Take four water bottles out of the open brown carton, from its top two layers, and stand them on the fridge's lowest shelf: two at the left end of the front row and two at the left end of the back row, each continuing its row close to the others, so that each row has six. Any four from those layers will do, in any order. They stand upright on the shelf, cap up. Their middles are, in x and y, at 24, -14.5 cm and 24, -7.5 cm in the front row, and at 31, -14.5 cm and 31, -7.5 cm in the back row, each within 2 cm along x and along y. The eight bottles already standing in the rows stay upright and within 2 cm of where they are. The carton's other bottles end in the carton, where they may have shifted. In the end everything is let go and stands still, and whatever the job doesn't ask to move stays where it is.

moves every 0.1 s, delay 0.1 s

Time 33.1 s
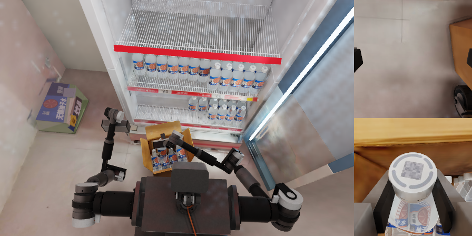C562 R480828383479584550597510523025e576794329 L413823391501600501600499497082e403808325

R507455503511500500500e496499499
R508448505509501500500
R509444506507500500500
R511442509507500500500
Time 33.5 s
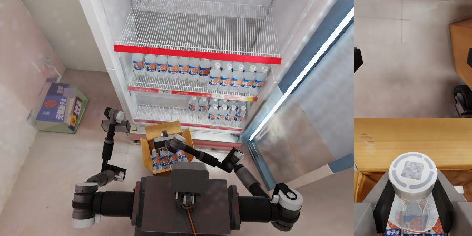C562 R483810384481577560597506523025e576793330 L413823391501600501600499497082e403808325

R512443511507500500500e494485512
R513444513508500500500e495486510
R514445514508500501500
R514450514509500501500
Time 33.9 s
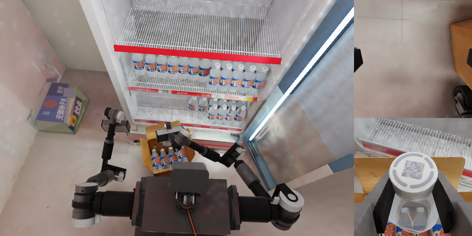C562 R489785389481571568597503524025e575786336 L413823391501600501600499497082e403808325

R514455515509500501500
R511468511506500500500e498496502
R508478509505501500500e495502496
R503490503
